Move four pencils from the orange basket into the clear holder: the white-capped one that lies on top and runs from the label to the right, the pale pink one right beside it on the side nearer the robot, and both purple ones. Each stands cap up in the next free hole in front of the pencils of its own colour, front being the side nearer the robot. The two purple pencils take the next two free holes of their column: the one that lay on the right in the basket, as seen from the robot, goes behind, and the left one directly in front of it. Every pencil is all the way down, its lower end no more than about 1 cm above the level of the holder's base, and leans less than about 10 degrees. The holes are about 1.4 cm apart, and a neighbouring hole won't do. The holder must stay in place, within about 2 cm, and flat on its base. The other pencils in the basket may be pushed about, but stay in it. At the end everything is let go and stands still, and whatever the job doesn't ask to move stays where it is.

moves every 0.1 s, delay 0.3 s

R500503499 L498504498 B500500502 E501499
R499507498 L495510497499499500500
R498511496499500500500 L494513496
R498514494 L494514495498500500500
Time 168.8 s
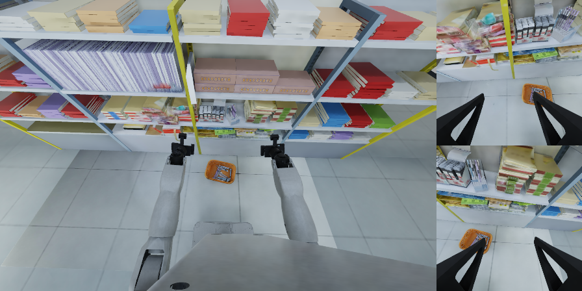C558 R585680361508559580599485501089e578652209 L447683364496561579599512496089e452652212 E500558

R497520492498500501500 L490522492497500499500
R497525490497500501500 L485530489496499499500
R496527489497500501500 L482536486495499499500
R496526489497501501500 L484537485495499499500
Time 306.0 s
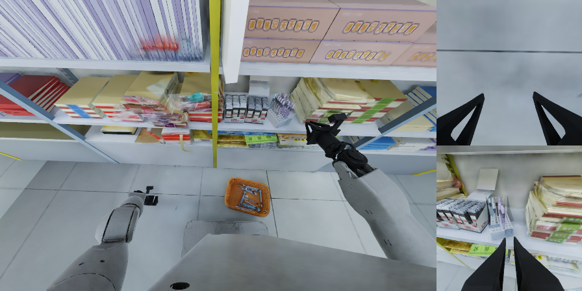C558 R600607348490524597599499510014e640621195 L371779291500600500600500498089e420636251 E500557

R501495495496504500500
R501493495496504500500
R499494495496504501500
R500495496497503501500e507496506
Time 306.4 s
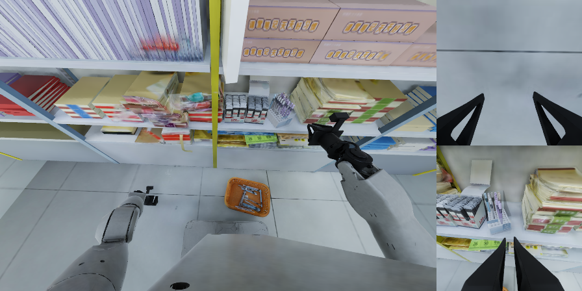C558 R600607345496531595600499505014e639623196 L371779291500600500600500498089e420636251 E500557

R499496499e510493504
R500497500
hold
hold
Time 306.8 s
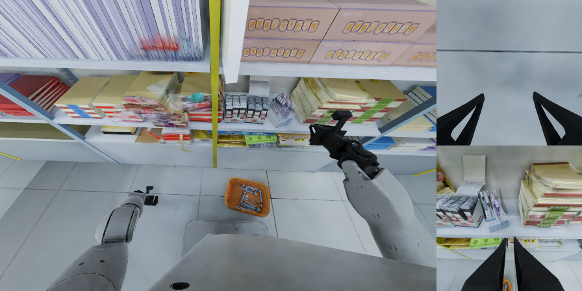C558 R601605342502537593600500498014e637624197 L371779291500600500600500498089e420636251 E500557

hold
hold
hold
hold
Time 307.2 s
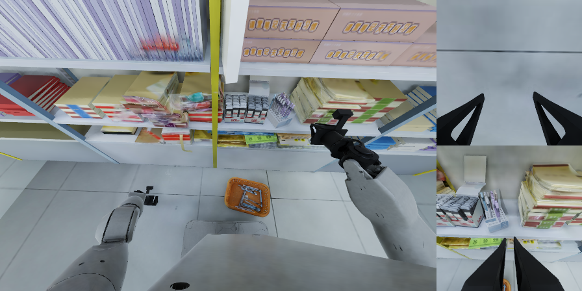C558 R601604343502537593600499499014e639623198 L371779291500600500600500498089e420636251 E500557

hold
hold
hold
hold
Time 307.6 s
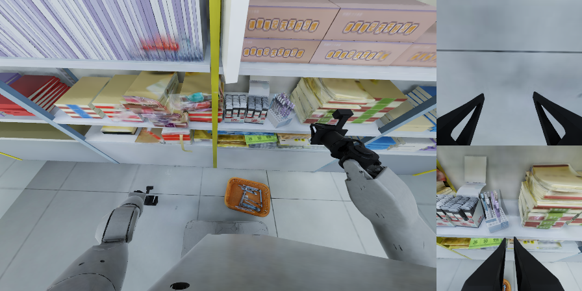C558 R601604343501537593600499499014e639623198 L371779291500600500600500498089e420636251 E500557

hold
hold
hold
hold
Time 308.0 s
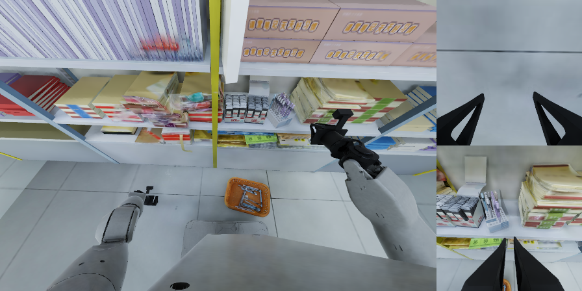C558 R601604342501537593600499499014e639623198 L371779291500600500600500498089e420636251 E500557

done
